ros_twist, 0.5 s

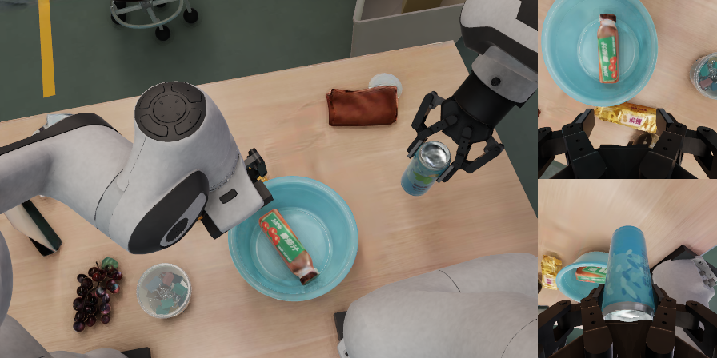R 242 -334 219, -34 48 -81, -82 -58 0, 49. L 239 -16 207, 5 -12 -99, -40 91 -13, 68. Camera -38 -29 992, 36 -6 -93, -17 -99 0

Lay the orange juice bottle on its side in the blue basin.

right_twist: {linear: {x: -0.045, y: 0.275, z: 0.009}, angular: {x: 0.01, y: 0.00, z: 0.09}}
right_gripper: {position: 0.009}
left_twist: {linear: {x: 0.105, y: 0.198, z: 0.101}, angular: {x: 0.19, y: 0.08, z: 0.00}}
left_gripper: {position: 0.083}
